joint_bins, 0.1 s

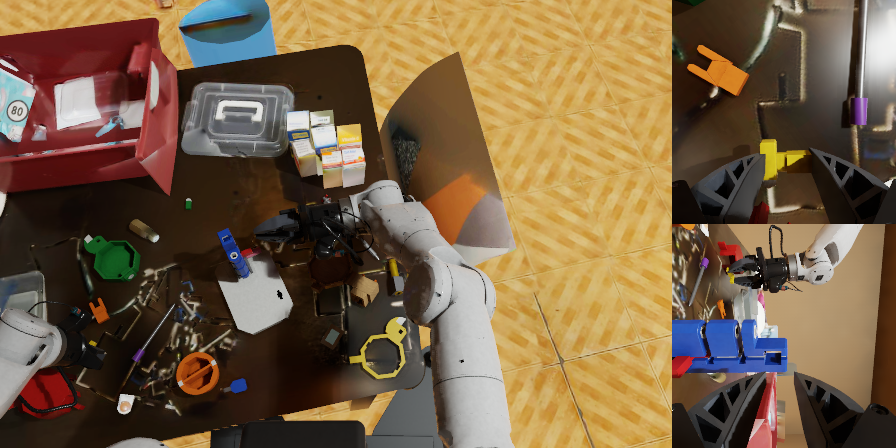R joints -13 -89 -64 -34 -23 -48 -81, 466 124 199, -20 98 -1, 3 1 100, 23. L joints 36 10 2 -102 -56 39 -26, 247 487 53, 11 -7 -99, -45 -89 1, 41. Camera 69 -40 1194, 38 2 -92, 1 -100 -1

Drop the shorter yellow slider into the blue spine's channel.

128 128 128 128 128 128 128 64 128 129 127 127 129 129 126 0
